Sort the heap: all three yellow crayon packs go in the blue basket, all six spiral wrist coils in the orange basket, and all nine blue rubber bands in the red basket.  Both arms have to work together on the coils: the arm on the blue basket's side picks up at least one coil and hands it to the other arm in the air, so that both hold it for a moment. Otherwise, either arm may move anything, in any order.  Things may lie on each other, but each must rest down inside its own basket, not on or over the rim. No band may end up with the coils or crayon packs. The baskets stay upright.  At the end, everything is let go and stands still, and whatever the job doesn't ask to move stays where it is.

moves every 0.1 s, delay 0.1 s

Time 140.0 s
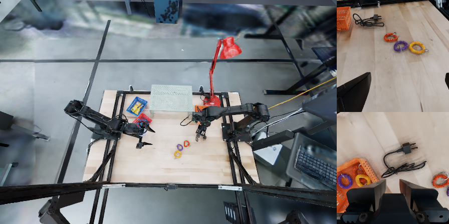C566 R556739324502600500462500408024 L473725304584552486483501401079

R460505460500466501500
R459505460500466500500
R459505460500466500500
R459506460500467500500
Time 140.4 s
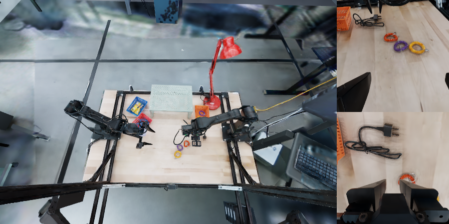C566 R540741308502600500508500400024 L473725304584552486483501401079

R459505460500467500500
R466505466501469501500
R473506473501471501500
R482516482500483500500
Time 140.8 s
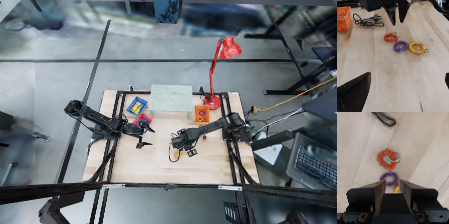C566 R527744295501600500546499411024 L473725304584552486483501401079

R488524489500495500500
R495518495
R499506498
hold
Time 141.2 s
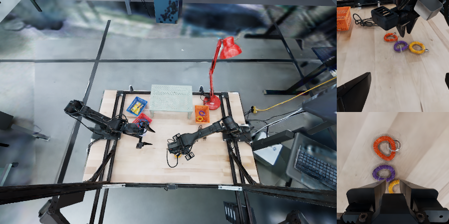C566 R523751291501600500554499416024 L473725304584552486483501401079

hold
hold
hold
R501509500
R501518501500500499500
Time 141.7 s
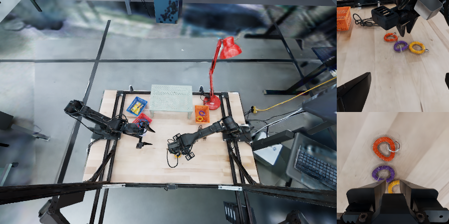C566 R523751291501600500554499416024 L473725304584552486483501401079

R502520500
R501517500
R500515500
R500515500
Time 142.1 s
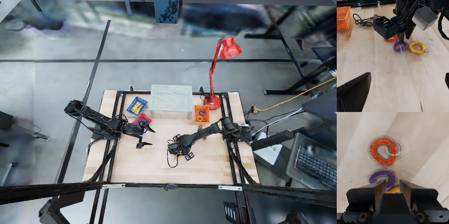C566 R523758292502600500554499416024 L473725304584552486483501401079

R501509500
R500503500
R500501500500500500476
R500501500500500500476
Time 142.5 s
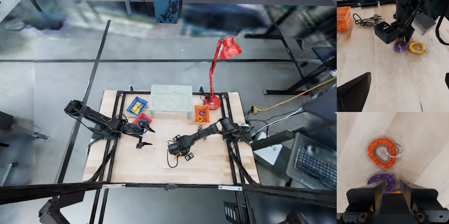C566 R523761291502600500554499416014 L473725304584552486483501401079

R501501500500500500487
hold
hold
hold
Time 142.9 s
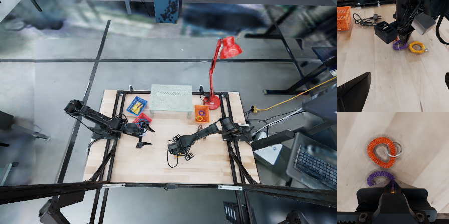C566 R523761291502600500554499416003 L473725304584552486483501401079

R501490500
R501479500
R500465500
R499457500
R499461500
